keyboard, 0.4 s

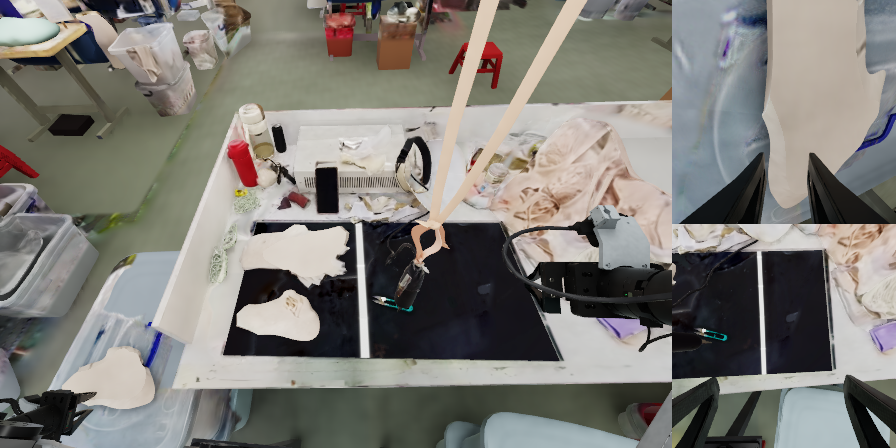R 340 396 175, 4 87 50, 100 -2 -5, 98. L -646 788 45, 4 93 37, 5 -37 93, 35. Camera 716, -2 80 60, 100 3 0

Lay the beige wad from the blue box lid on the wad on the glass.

-
